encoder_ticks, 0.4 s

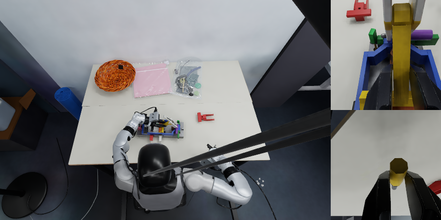R joints 53 -75 -35 -38 -47 -12 52, 165 -300 59, 41 -15 -90, 65 73 18, 13. L joints -77 28 -70 52 -55 -12 -62, 331 -36 94, -10 -91 -39, -99 10 0, 14. Camera -104 -33 1046, 49 -1 -87, -5 -100 -2
2651,1198,1651,1619,1518,1909,2642,13,1175,2365,1250,2642,1423,1912,1343,14

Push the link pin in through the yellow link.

2607,1199,1643,1553,1571,1900,2598,0,1175,2365,1250,2642,1423,1912,1343,10
